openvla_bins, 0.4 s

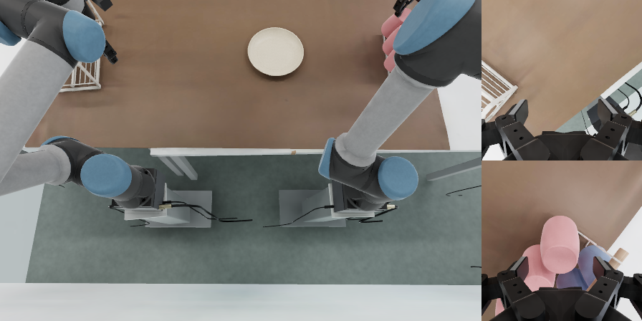R 586 -539 956, 19 19 96, 81 -59 -4, 80. L -382 -304 756, 1 24 97, 74 65 -17, 85. Camera 973, 0 -26 -97

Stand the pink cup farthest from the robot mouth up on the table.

132 131 146 128 128 128 240 128 128 128 128 128 128 255
